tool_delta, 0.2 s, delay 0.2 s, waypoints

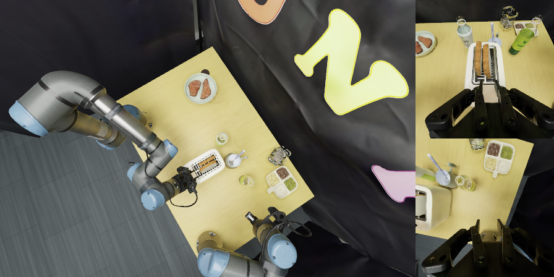R 207 863 -237, -1 100 1, 72 1 -70, 45. L -71 954 -40, 45 85 26, 51 0 -86, 30. Camera 1158, 0 99 15, 100 0 0

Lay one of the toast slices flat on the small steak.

R500500501500500500499 L513501520499500500499
